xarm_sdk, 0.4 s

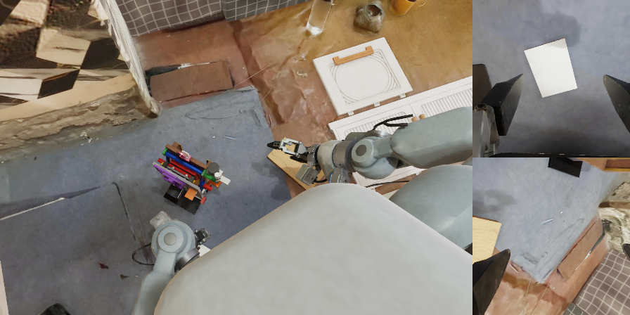R 302 -249 218, 58 39 -72, 49 54 68, 101. L 206 92 97, -2 -6 -100, 20 -98 5, 71. Camera 98 18 1202, 25 -15 -96, -52 -85 0
right.set_servo_cartesian([301.8, -249.1, 217.7, 136.4, 6.9, 131.3])
right.set_gripper_position(848)
left.set_servo_cartesian([206.0, 92.3, 97.3, 176.8, 1.7, 11.7])
left.set_gripper_position(599)

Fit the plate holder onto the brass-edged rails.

right.set_servo_cartesian([274.8, -274.6, 182.4, 141.0, 18.0, 141.4])
right.set_gripper_position(850)
left.set_servo_cartesian([196.5, 101.7, 83.7, 179.4, 12.3, 25.0])
left.set_gripper_position(602)
